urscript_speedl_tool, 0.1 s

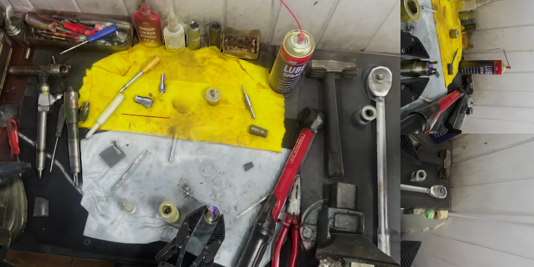R 405 649 197, 5 58 81, 100 -2 -4, 103. L 19 806 89, 46 16 87, 88 1 -47, 29. Camera 848, 0 95 30, 100 0 0

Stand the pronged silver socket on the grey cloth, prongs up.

speedl(in_tool([0.000, 0.000, 0.000, 0.00, 0.00, 0.00]), a=5) # right
rq_move(0) # right
speedl(in_tool([-0.038, -0.017, -0.004, 0.06, -0.05, 0.00]), a=5) # left
rq_move(214) # left
